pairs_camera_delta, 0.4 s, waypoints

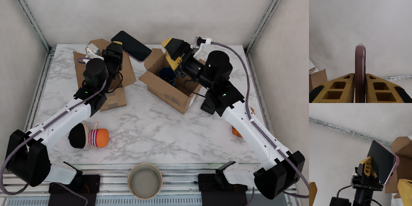R 42 -170 722, -75 -59 31, 20 24 95, 90. L -130 -213 812, 25 -86 44, 12 -42 -90, 9. Camera 973, 3 -49 -87

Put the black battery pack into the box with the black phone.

R: position x=+59 y=-1 z=+60 rotation rx=-9.6 ry=+15.9 rz=-1.1 grip=+1 | L: position x=+6 y=-22 z=+6 rotation rx=-4.8 ry=-11.3 rz=+6.8 grip=-9
